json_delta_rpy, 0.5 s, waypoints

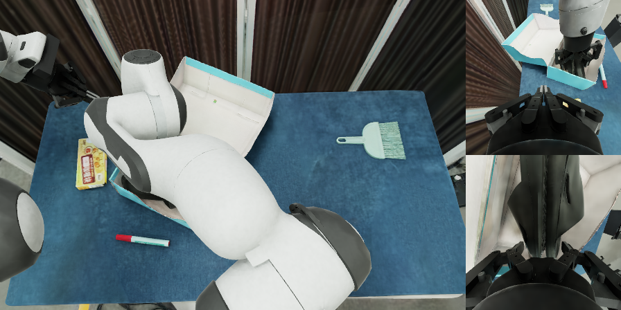R 523 245 79, -31 15 -94, -95 -2 31, 85. L 649 383 189, 3 -57 -82, -100 -6 1, 1. Camera 220 -9 893, 38 4 -92, 6 -100 -2

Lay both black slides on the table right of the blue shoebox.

{"right": {"position": {"x": -5.4, "y": 1.5, "z": -10.3}, "rotation": {"roll": 0.6, "pitch": -0.6, "yaw": 1.0}}, "left": {"position": {"x": 0.0, "y": -0.1, "z": -0.2}, "rotation": {"roll": -0.1, "pitch": 0.0, "yaw": -0.1}, "grip": 0.00}}
